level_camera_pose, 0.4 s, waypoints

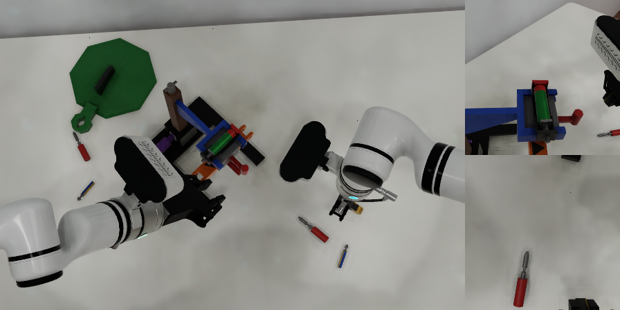R 197 993 219, 9 100 2, 53 -7 85, 12. L -35 876 206, 51 79 35, 63 -6 -77, 26. Camera 1038, 0 96 29, 100 0 0
R549748305509600502553493585012 L491719301551579535563494423026

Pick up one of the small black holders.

R550749304510600502583491555000 L495719296562568538559490420025
